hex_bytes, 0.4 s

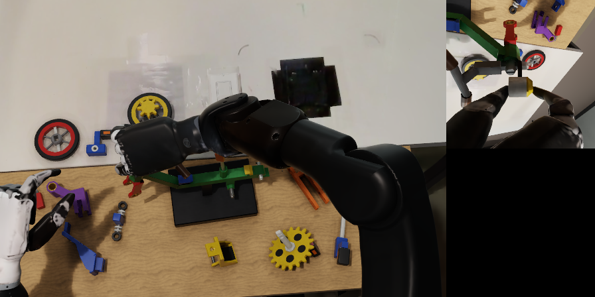R -144 855 302, -43 87 26, -86 -30 -41, 25, tips 15 88 169, 14 130 189, 6 91 124, -8 97 116, -31 110 118. L -245 816 248, 68 25 69, -28 -78 55, 38, tips -12 92 164, -12 152 170, -3 110 116, 11 112 111, 35 114 109. Camera 1118, 0 94 35, 100 0 0

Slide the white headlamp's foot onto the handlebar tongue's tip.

80A7F181E800800800FFF800800800800800800800800800800800800800800800800800800800800800886800800800800800800800800800800800800800800800
